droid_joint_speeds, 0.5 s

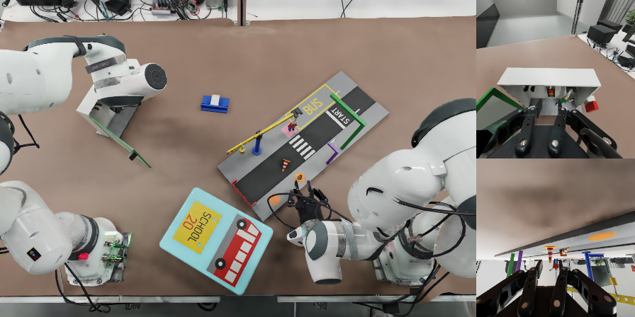R joints 55 21 37 -154 -89 103 -8, 175 -200 66, 89 3 -45, -4 100 0, 37. L joints -46 5 20 -139 55 125 -137, 472 468 161, 25 66 -71, 93 -36 0, 35. Camera -80 21 1045, 34 1 -94, 0 -100 -1

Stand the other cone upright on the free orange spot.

[0.02, -0.02, -0.01, 0.00, 0.01, 0.01, -0.01, 0.57, 0.00, 0.00, 0.00, 0.00, 0.00, 0.00, 0.00, 0.58]
